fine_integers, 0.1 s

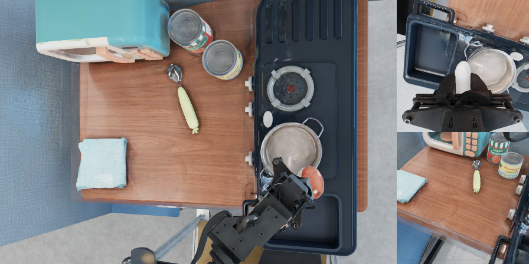R 262 -210 141, 1 -5 -100, 95 33 -1, 19. Camera 360 -239 746, -3 28 -96, 4 -96 -28
26244,-20981,14149,18033,25286,-618,1882

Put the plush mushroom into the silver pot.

29838,-19970,13681,18898,24855,-209,623
